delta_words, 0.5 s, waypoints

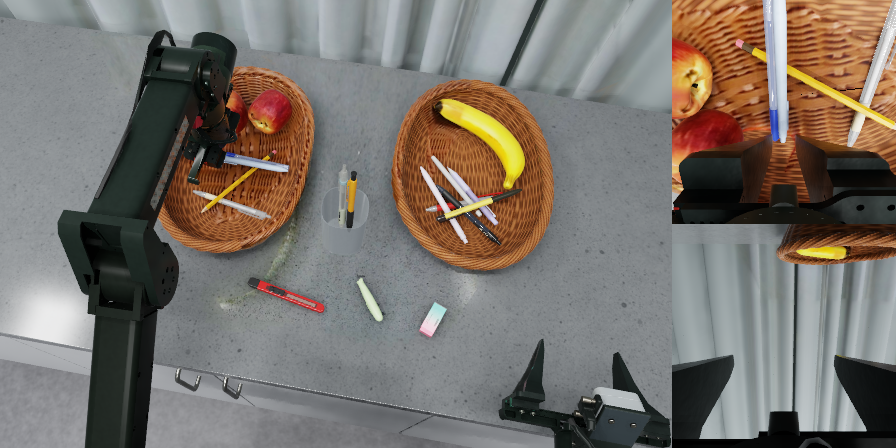R 284 600 114, 18 6 98, -98 0 18, 84. L -193 725 477, -10 98 19, -28 16 -95, 22. Camera 775, 1 90 43, 100 -1 0

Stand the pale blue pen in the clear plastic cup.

R right 0 L left 2 down 28 near 1 tipnear 2 open 1
